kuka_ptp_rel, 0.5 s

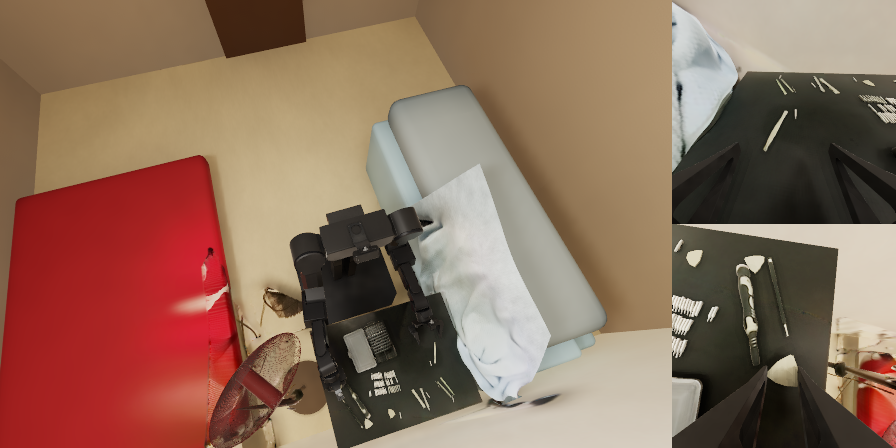R joints -18 3 -7 -90 -7 15 76, 504 -230 40, 55 9 -83, 13 -99 -2, 34. L joints -5 -5 0 104 5 0 -31, 440 224 53, 93 -1 -37, -1 -100 -1, 99. Camera 384 -202 1591, -37 11 -92, 30 96 0

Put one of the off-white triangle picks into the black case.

R: PTP_REL {A1 -0.18, A2 0.23, A3 0.56, A4 0.07, A5 -0.45, A6 -0.71, A7 0.56}
R: GRIP(31.0)
